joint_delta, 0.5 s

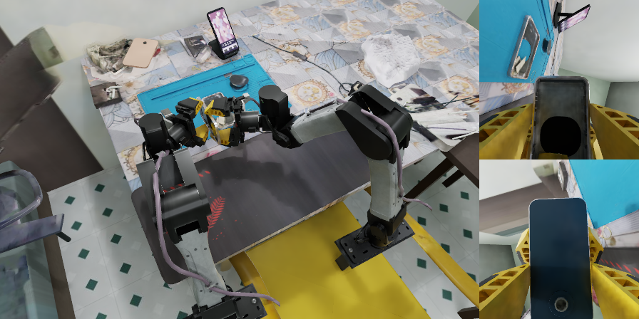R joints 21 115 59 45 -39 97, 445 56 144, 48 87 -15, -28 -1 -96, 76. L joints -3 120 64 42 57 -93, 491 68 132, 48 -86 -14, 28 0 96, 75. Camera -71 226 826, 47 -24 -85, -43 -90 1

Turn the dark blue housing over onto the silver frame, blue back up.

R500500500500500500487 L502502500501501502518
